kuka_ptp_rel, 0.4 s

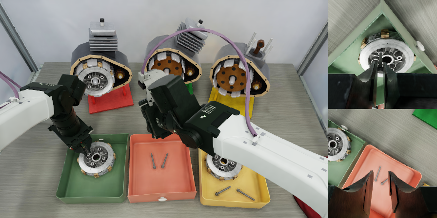R joints 45 101 85 -25 7 9, 349 29 182, 61 45 -66, 57 -82 -4, 23. L joints -10 104 77 -58 -7 -57, 329 246 72, 11 11 -99, 76 -66 1, 9. Camera 4 0 709, 60 1 -80, 2 -100 0

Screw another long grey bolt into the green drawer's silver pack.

R: GRIP(22.9)
L: PTP_REL {A1 -0.01, A2 -0.09, A3 -0.15, A4 1.55, A5 1.41, A6 12.98}
L: GRIP(0.0)
